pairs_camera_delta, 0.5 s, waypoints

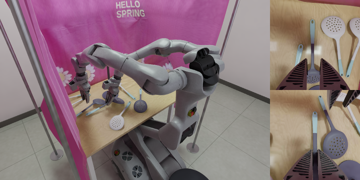R -221 108 1345, -36 83 43, -58 -56 60, 14. L -377 77 1284, -5 78 63, -73 -46 51, 42. Camera 897, 0 -83 -57

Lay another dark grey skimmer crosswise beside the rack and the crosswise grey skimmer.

R: position x=+2 y=+6 z=+5 rotation rx=-0.1 ry=+0.5 rz=-0.5 grip=-14 | L: position x=+0 y=+0 z=+0 grip=+1
